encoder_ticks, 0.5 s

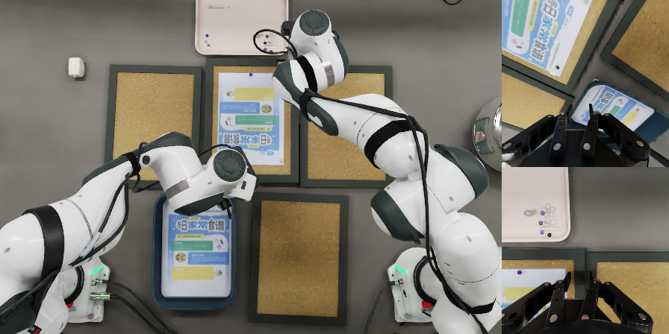R joints 42 48 -16 -82 15 128 25, 616 -150 54, -1 0 -100, -2 -100 0, 42. L joints -38 12 -22 -127 5 124 -2, 245 108 133, -11 19 -97, -88 -48 1, 40. Camera 209 -1 1267, 9 0 -100, 0 -100 0
2531,2599,1870,1113,2214,3509,2329,42,1621,2184,1798,605,2108,3463,2025,40

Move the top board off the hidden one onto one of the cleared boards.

2531,2599,1870,1113,2214,3509,2329,42,1617,2162,1856,554,2127,3574,1761,40
